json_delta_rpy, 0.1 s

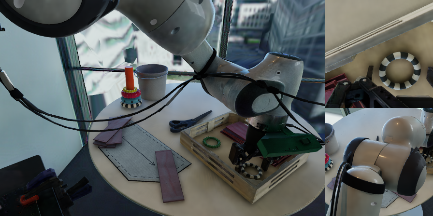R 683 -249 10, -1 1 -100, -86 50 1, 80. Camera 202 -431 463, 54 69 -47, 78 -62 -1

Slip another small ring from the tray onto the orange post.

{"arm": {"grip": 0.90}}
